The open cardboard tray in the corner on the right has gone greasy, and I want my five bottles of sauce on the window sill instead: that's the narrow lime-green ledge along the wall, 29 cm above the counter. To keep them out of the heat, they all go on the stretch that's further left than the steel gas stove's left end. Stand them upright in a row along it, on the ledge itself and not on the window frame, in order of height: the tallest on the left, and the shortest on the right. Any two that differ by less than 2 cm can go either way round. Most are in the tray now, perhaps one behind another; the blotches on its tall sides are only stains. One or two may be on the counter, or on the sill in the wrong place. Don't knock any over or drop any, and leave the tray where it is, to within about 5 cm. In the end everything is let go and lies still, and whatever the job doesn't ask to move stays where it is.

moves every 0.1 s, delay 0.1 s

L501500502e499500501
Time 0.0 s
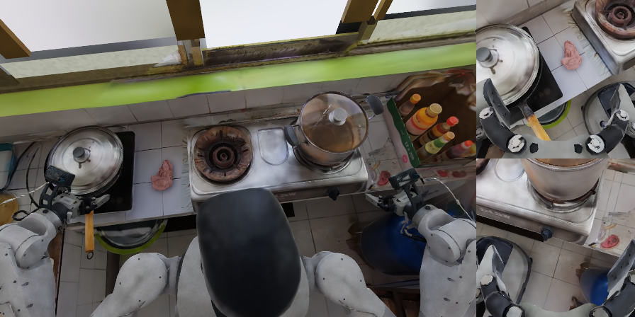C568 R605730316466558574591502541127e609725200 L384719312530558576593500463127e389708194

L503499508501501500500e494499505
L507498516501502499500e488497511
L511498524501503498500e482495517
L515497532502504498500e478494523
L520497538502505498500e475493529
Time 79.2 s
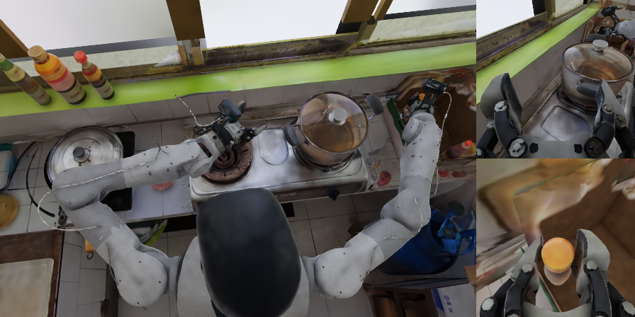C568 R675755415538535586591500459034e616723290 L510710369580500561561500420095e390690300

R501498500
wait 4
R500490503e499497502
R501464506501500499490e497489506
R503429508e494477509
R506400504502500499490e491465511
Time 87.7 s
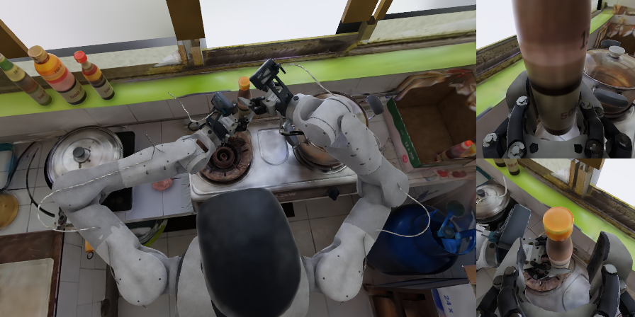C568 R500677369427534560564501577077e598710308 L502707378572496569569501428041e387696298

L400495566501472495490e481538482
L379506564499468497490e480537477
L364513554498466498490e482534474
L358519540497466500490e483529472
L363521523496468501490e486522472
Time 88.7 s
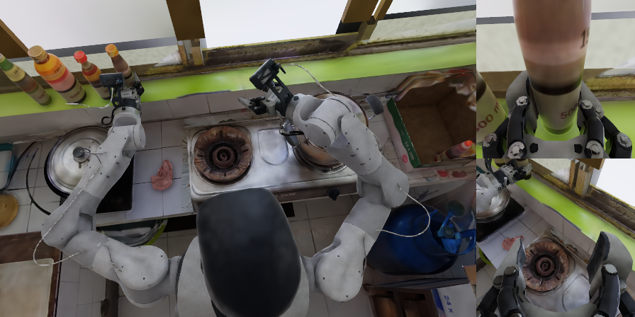C568 R500677369427534560564501577077e598710308 L399714412489499599599500511041e373720278

hold
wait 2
L501503500
L501505499
L501506499
L501505500
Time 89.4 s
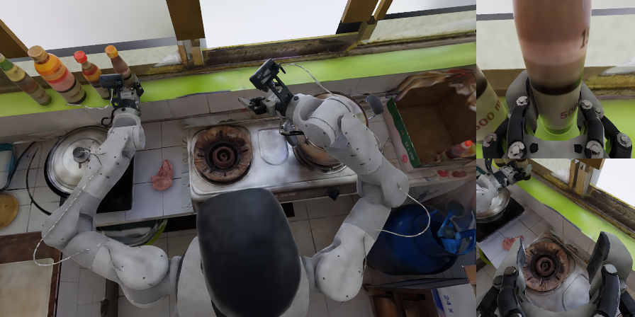C568 R500677369427534560564501577077e598710308 L398715412489499599599500511041e373720278

L501505500
L501506499
L501507499
L501506500
L501505500
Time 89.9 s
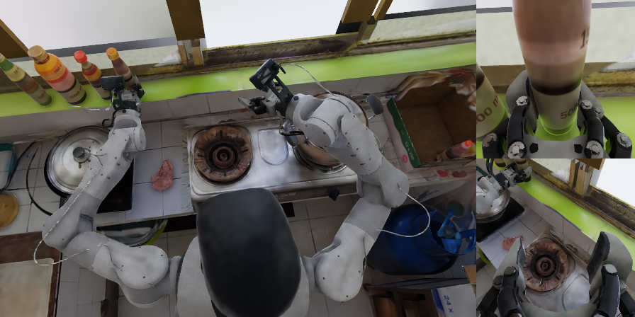C568 R500677369427534560564501577077e598710308 L398717412489498599599500511041e373721278

L501506500
L501507500
L501508500
L501507500
L501505500499500500540
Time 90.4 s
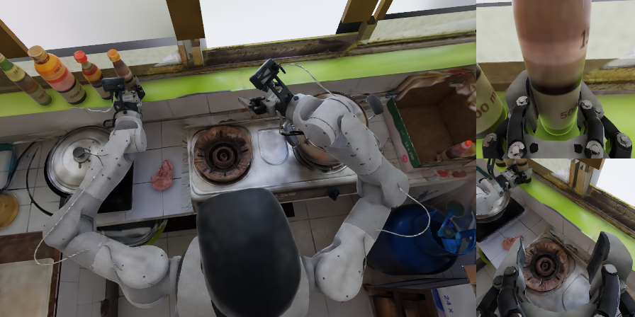C568 R500677369427534560564501577077e598710308 L398719412489498599599500511041e373721278

L500503500499500500540
L500503500499500500540
L501506500499500500523
L501506500499500500509
L501506500
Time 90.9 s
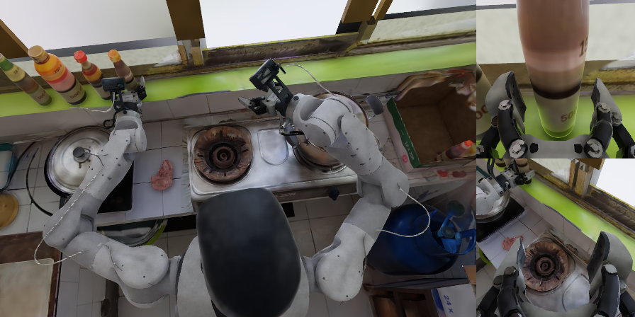C568 R500677369427534560564501577077e598710308 L398718412489497599599500511087e373721278

L500505500
L500504500
L500502500
hold
hold
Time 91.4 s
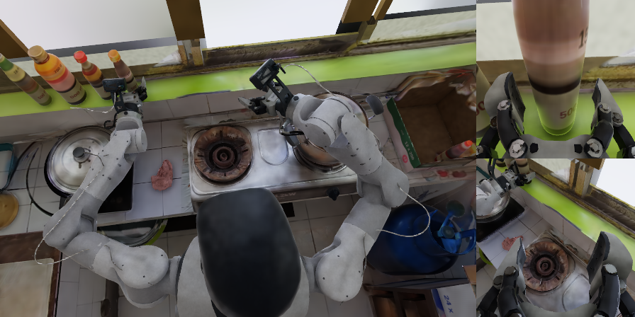C568 R500677369427534560564501577077e598710308 L398720412489498599599501511088e372721277

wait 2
L504495496500501501500e497494497
L512485483501505502500e491481487
L519477466502508503500e485468473
L519481455501508503500e484464464
L514491455499506502500e488470462
L508498468498503500500e493482473
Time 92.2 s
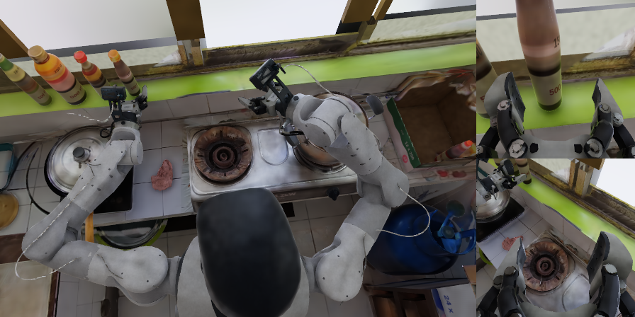C568 R500677369427534560564501577077e598710308 L403714400497497600600503503088e368711268

L505499486e498493488
L503498496
L501498499
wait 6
L513500502501503500500e501501504
L546499506501511498500e504503517
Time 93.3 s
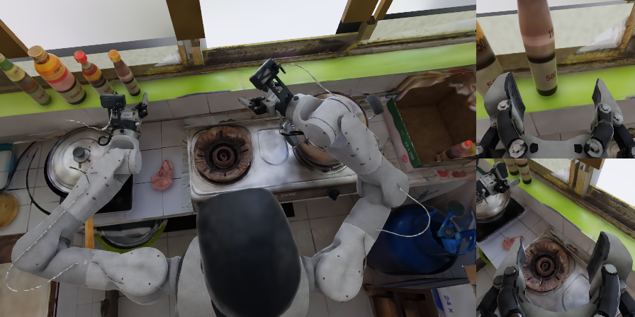C568 R500677369427534560564501577077e598710308 L405713392500499600600503500088e366706261

L591498507500522495500e509504534
L627494501500530495500e515502548
L649490487501535497500e523497556
L655489469501537499500e529490557
L646491453501537502500e534484553
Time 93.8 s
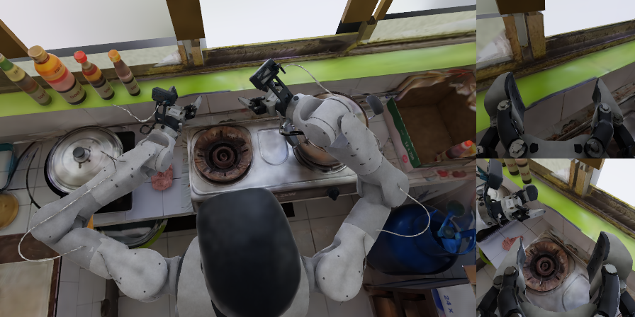C568 R500677369427534560564501577077e598710308 L462711390545497589589496454088e374706282

L623496446501532504500e534481544
L591501451500525504500e530482533
L554502467500516503500e519488519
L520501488501506502500e508495508
L504500498
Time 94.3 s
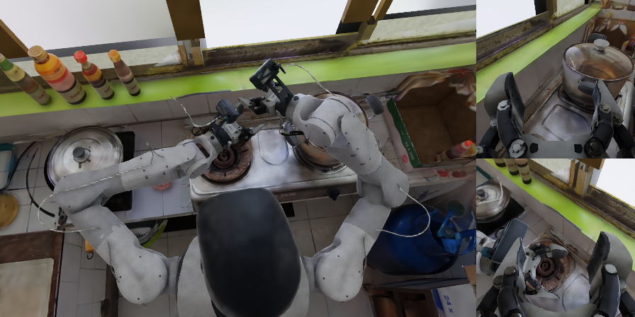C568 R500677369427534560564501577077e598710308 L509710368579500561561500421088e387699299

hold
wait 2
R502502503500501500500e501499499
R509505513499504499500e504498497
R521511527497509499500e509495494
R535515541496514499500e513493490
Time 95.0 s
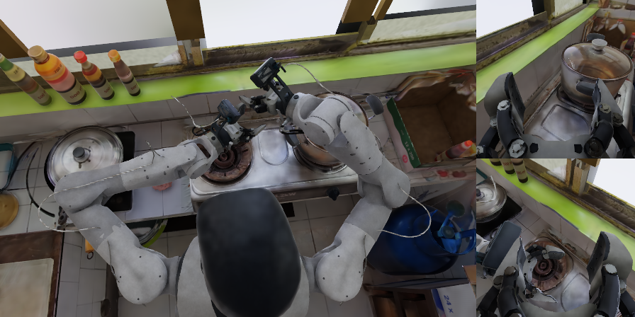C568 R501678371429535561565501576077e598710308 L510710368580500560560501420088e387699299

R550521551496518499500e517493486
R567525558496522499500e520492482
R586529561495526499500e522492479
R606532560495529499500e523493476
R626536555496532499500e524495473
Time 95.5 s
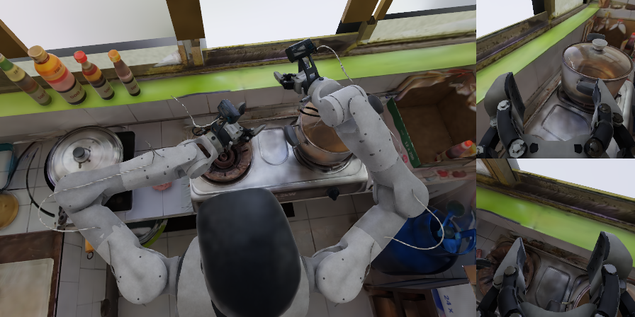C568 R536691400457541581589505545077e608706299 L510710368580500560560501420088e387699299

R644539544497534499500e524497470
R657543528497535499500e524499469
R667545510497536499500e522502468
R601528499498522500500e512502481
R601529487498521499500e511503481
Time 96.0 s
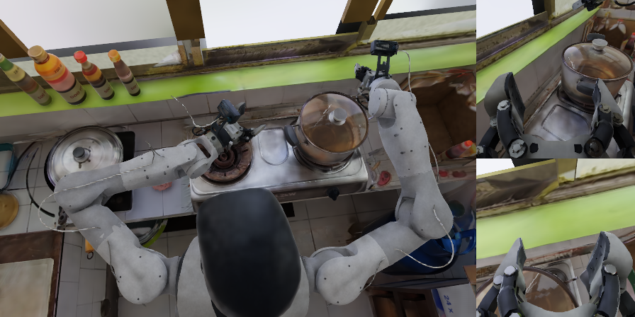C568 R604710415506545589600505491077e618706285 L510710368580500560560501420088e387699299

R630538474498527498500e514505475
R604533475497522500500e511506480
R591532467497520499500e509506482
R609539452497524497500e510508477
R631554429495529497500e512513471
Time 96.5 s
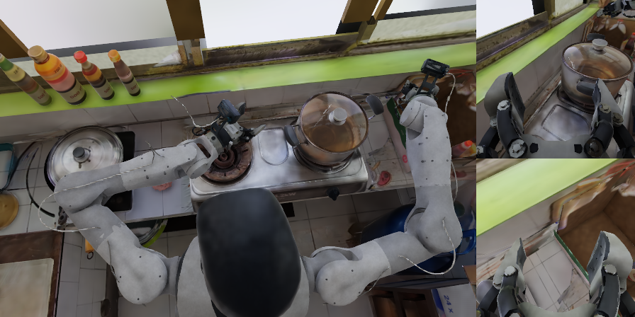C568 R660728401542547577587501452077e624708275 L510710368580500560560501420088e387699299

R607549428495524497500e509513474
R583542435496520498500e507512479
R564535443496516498500e505510484
R544526456497511498500e503508488
R525514474499507499500e502505493
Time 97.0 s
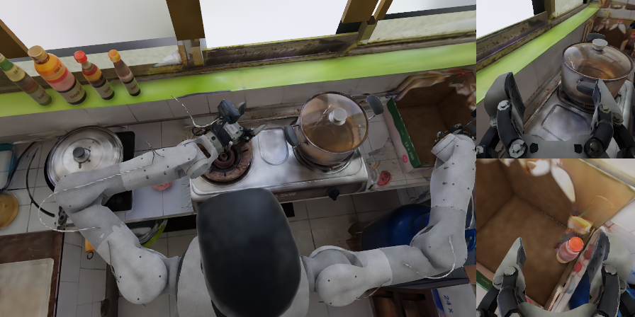C568 R706750368569550552564492423077e627714264 L510710368580500560560501420088e387699299

R510505490e501502498
R502501498
hold
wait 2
R502506500
R504512502
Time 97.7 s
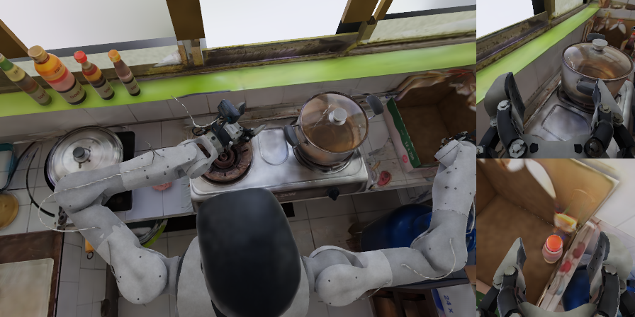C568 R710752363572549549560492421077e628715262 L510710368580500560560501420088e387699299

R504514502
R504515502
R504515503
R504515503
R503509501
